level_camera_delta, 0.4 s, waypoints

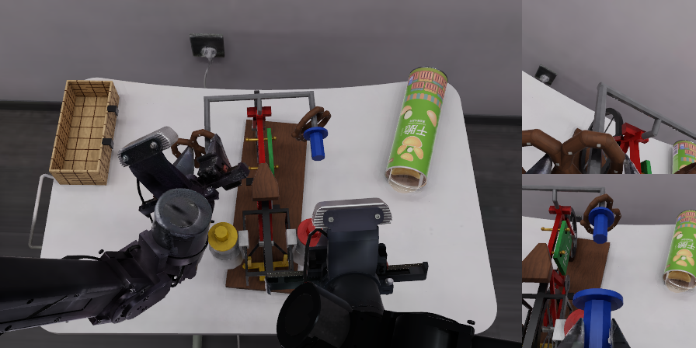R 89 629 217, -6 50 87, 100 0 7, 17. L -78 667 349, 11 28 95, 82 -57 7, 44. Camera 866, 0 91 42, 100 0 0

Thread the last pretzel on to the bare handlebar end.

R500500500500500500483 L502504530500502500456
